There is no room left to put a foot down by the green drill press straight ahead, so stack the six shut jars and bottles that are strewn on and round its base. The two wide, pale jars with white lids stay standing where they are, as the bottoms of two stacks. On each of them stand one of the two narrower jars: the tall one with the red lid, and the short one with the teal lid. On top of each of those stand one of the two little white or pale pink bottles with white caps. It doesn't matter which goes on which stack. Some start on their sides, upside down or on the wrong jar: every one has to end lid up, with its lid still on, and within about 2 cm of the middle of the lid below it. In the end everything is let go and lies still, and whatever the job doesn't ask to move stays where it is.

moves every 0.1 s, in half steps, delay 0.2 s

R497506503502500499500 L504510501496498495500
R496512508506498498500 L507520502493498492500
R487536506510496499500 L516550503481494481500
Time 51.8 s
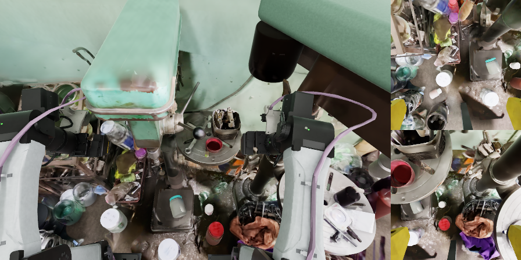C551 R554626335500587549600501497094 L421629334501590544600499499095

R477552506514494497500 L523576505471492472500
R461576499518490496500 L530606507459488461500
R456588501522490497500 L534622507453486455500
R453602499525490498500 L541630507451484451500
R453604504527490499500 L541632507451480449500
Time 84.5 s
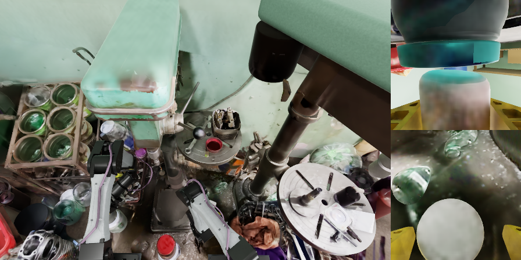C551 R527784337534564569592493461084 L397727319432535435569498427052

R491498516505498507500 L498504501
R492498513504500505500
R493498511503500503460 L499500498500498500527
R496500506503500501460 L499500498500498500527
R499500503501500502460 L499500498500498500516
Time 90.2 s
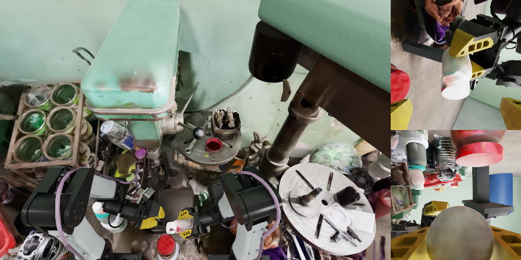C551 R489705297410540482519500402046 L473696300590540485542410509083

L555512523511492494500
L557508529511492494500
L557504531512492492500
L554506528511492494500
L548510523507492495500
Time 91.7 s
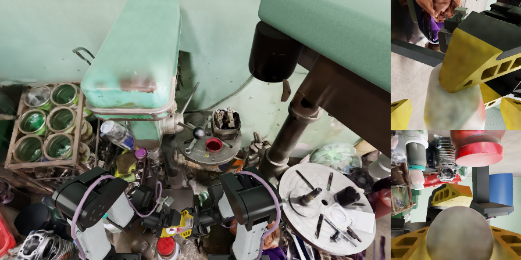C551 R489705297410540482519500402046 L491703295591539482541409511083

L503506514507496502460
L502504512506498500460
L501502510505498502460
L501502510505498502460
L501502510
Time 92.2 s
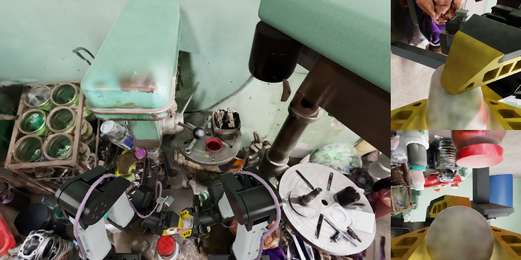C551 R489705297410540482519500402046 L491703295591539484541409510047

L501500508
L501500508
L503500508
L503500508
L501500508
L501500508
L502500506
L501500504
L501500504
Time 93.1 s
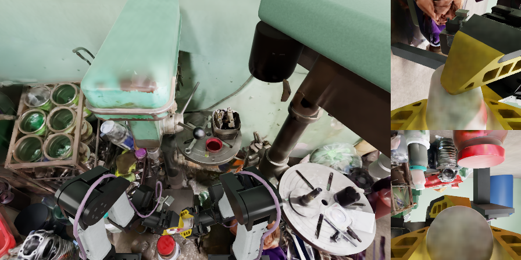C551 R489705297410540483519501402046 L491703296590539484541409510046

L501500504
L501500504
L501500504
L501500504
L501500504
L501500504
L501500504
R499500498498498501538 L501500504
R499500498498498501538 L501500504
R497500499498498501532
R503512508504502494500 L504484488496506489490
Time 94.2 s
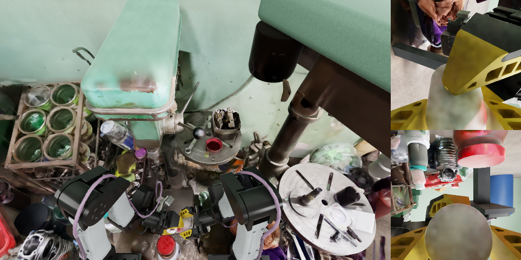C551 R489704297409538482520500402066 L491705297589543487544411509046

R506516511506502492500 L504478480493510486490
R505516509507502491500 L505478479493510486490
R505516509506502492500 L505478479493510486490
R509516501503502490500 L496484472493512486490
R513512495499500492500 L484490467491514486490
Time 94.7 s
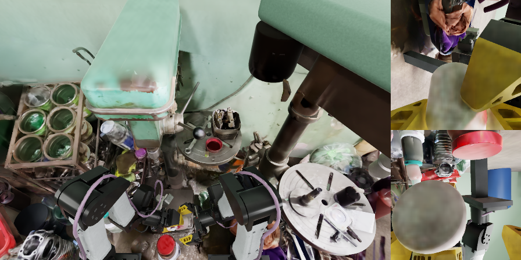C551 R488703296409536480520498402083 L491706299588547490547412509046

R522504490496498495500 L464504457488514491490
R530498488494498496500 L446518453486510496490
R538488489492498496500 L445514445486514507490
R543478485493496498500 L453504438486520515490
R550472485494494500500 L470486438493532528490
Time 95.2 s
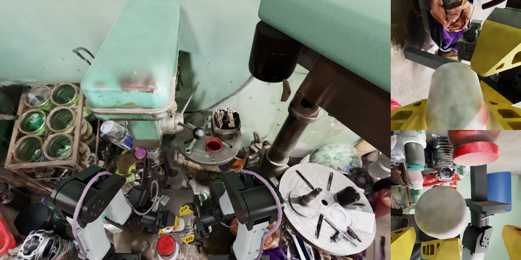C551 R491704297410539481520498402083 L486707297588545489546412509046

R555468483496492499500 L476478449503538539490
R566478488504486494500 L477482451509544556490
R574492493509478488500 L471490442507550569490
R574528510526464476500 L462498439505552581490
R572558524539452467500 L452502449505552587490
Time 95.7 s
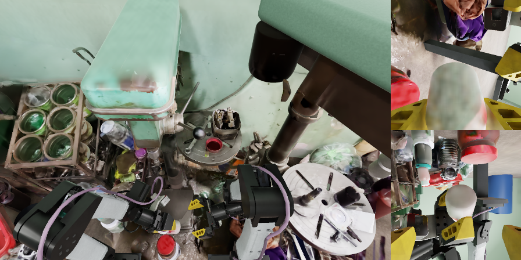C551 R501700302410541483519503402083 L483703294575562480562422490046

R554566521541450465500 L446504460508550590490
R545566520535454467500 L439506466511552592490
R530548507523466475500 L434516468510552594490
R520536502514476485500 L426524471510552596490
R510522492505484490500 L425526473508546588490
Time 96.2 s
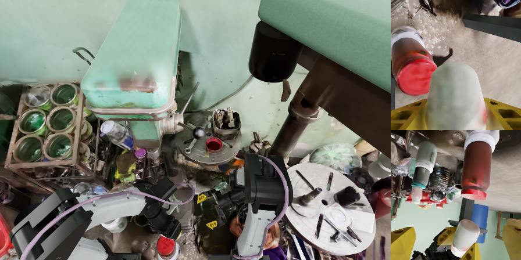C551 R512709310424561478542521412083 L484702289533590472579457456046

R507514489500490494500 L424522476506540578490
R504508488497494497500 L431514479505530562490
R502506489497496497500 L438506481501522551490
R500506489 L444494486499514539490
R500506489 L448488491497508533490
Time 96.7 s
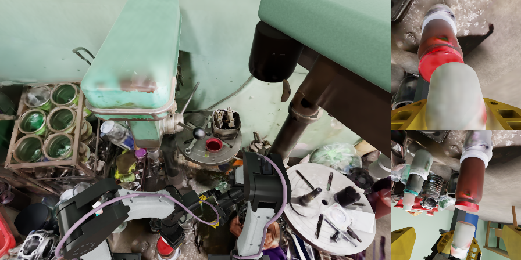C551 R514712311429566477549524416083 L481709286493597476574489434046

R500504489 L448486491497506529490
R501504491 L449486488495504529490
R500502494 L449486486495504529490
R500500494 L452488485495504527490
R501498496 L456488484493504523490
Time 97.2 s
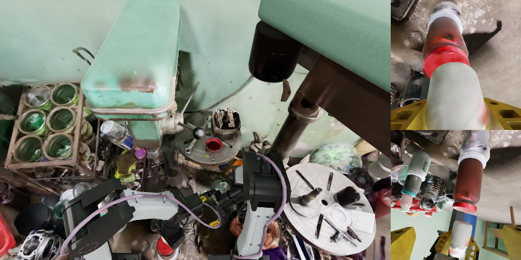C551 R514712311430567476550523416083 L480709286487597478573494432046

R501498496 L462490482492502520490
R499498496 L469490483493500515490
L476492487493500511490
L484494491494500506490
L492496494
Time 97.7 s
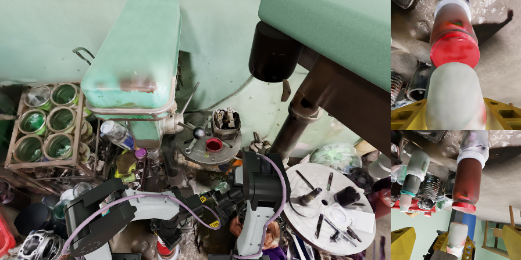C551 R514712310430567475550522416083 L476708285479595477572499431046

L497498497
hold
hold
hold
L504510501501500497490
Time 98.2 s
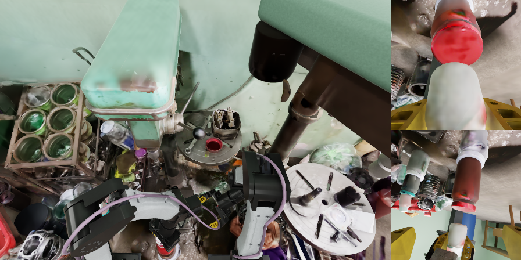C551 R514712310430567475550522416083 L474708284476594476572500430046

L509518501503500497490
L509534501
L510548503502500495490
L504550501
L499548496501500497490
L496534495
L496524495502500499490
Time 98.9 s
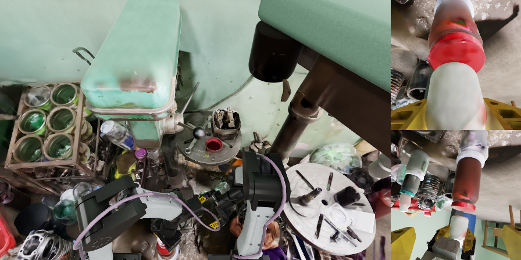C551 R514712310430567475550522416083 L475713285476594476572500430046

L497516497
L497512497
L496510495500500500507
L496508495
L496508495
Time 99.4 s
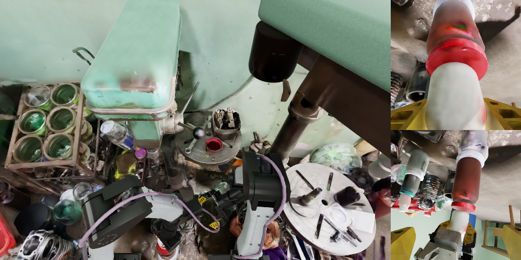C551 R514712310430567475550522416083 L475716285476594476572500430046

L496508495
L496508495
L496506495500498500537
L497502499500498500537
L500502500502498499522
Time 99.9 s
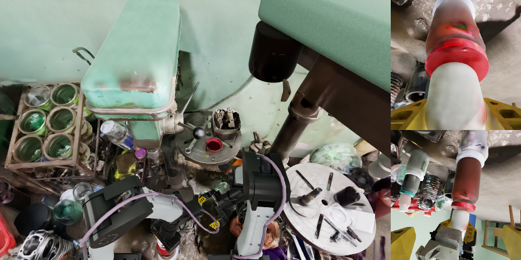C551 R514712310430567475550522416083 L474717284476594476571500430054

hold
hold
L505500502
L503492501500500500500
L501484502
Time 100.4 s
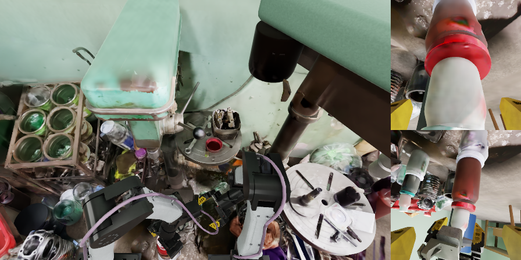C551 R514712310430567475550522416083 L474717284475594475572500430083

L499466504499500503500
L503446508497500503500
L512422517
L519406523
L519402523
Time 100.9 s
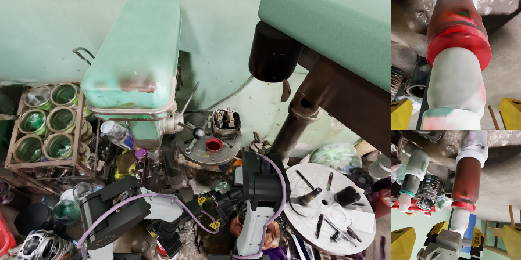C551 R514712310430567475550522416083 L474713284474593474572501430083

L517406524498502501500
L512428521500502500500
L509446520501502497500
L503464514
L500476511
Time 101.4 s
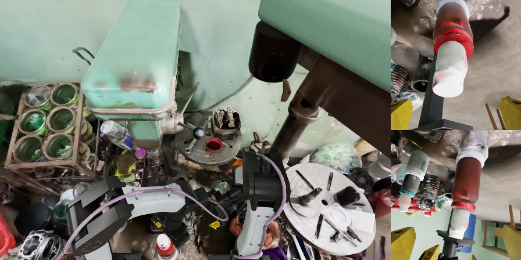C551 R514712310430567475550522416083 L480699288476594475572500430083

L501482510
L501484510
L504484511
L504484511
L506486511
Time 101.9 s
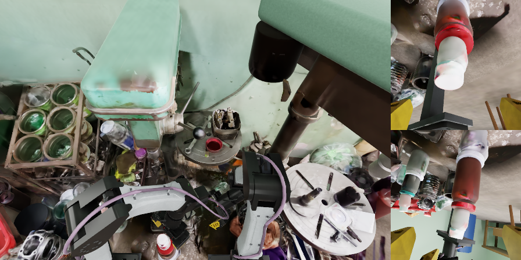C551 R514712310430567475550522416083 L479697288475593475572500430083

L505492507
L501498504
hold
hold
hold
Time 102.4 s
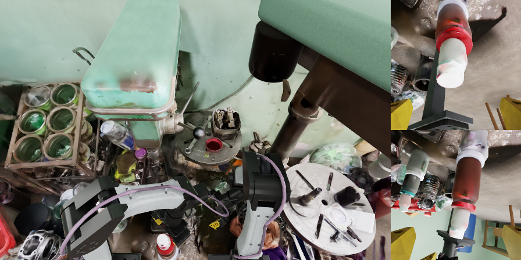C551 R514712310430567475550522416083 L480695289477594475571499430083

hold
hold
hold
hold
hold
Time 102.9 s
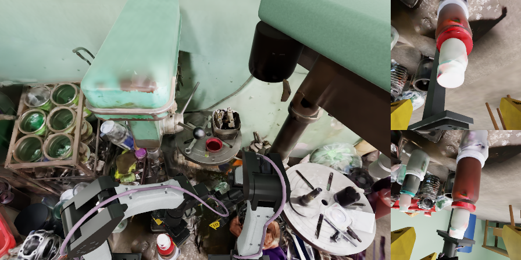C551 R514712310430567475550522416083 L480695289477594475571499430083

hold
hold
hold
hold
hold
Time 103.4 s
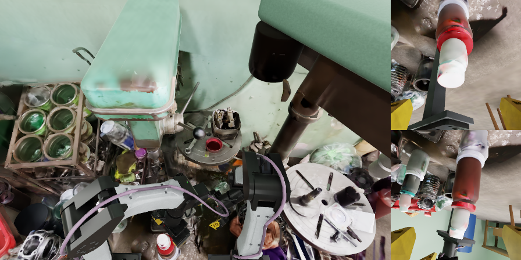C551 R514712310430567475550522416083 L480695289477594476571499430083

done
